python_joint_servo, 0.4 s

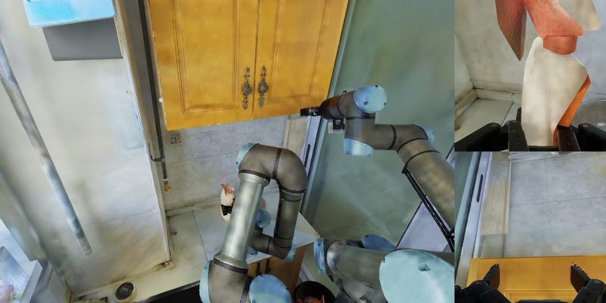R joints 66 -132 117 -139 -78 -6, 419 -190 754, 89 -16 -44, 18 98 0, 88. L joints 47 -40 134 -232 -40 150, 590 123 206, 87 23 -43, 23 -97 -6, 33. Camera -269 436 1055, 82 -31 -49, -35 -94 0
right.servo_j([1.149, -2.306, 2.048, -2.430, -1.362, -0.097])
right.gripper.move(0.088)
left.servo_j([0.814, -0.691, 2.332, -4.050, -0.695, 2.617])
left.gripper.move(0.033)

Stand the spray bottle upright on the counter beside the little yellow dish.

right.gripper.move(0.087)
left.servo_j([0.847, -0.665, 2.364, -4.147, -0.732, 2.666])
left.gripper.move(0.000)
